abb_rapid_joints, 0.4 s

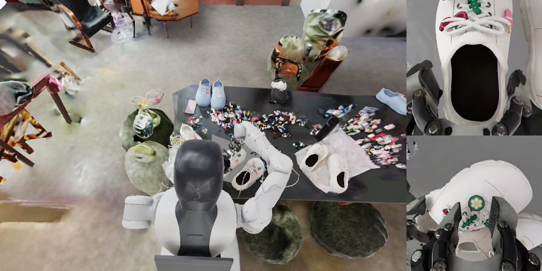R joints 1 -53 -9 -68 10 11 74, 491 -219 95, -4 15 -99, 32 -93 -15, 41. L joints 66 -94 -36 -88 81 10 -51, 395 -164 60, 53 -52 -67, -70 -72 0, 100. Camera -152 -37 1364, 51 2 -86, 3 -100 0
T_ROB_R: MoveAbsJ [1.3,-52.9,-8.7,-68.2,9.6,11.3,74.3], vmax, fine, tool0;
T_ROB_R: g_MoveTo 41.1;
T_ROB_L: MoveAbsJ [66.1,-94.2,-36.3,-88.1,81.1,10.0,-51.3], vmax, fine, tool0;
T_ROB_L: g_MoveTo 99.8;

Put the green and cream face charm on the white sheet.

T_ROB_R: MoveAbsJ [2.3,-53.9,-12.6,-67.2,12.1,10.4,72.3], vmax, fine, tool0;
T_ROB_R: g_MoveTo 0.0;
T_ROB_L: g_MoveTo 58.7;
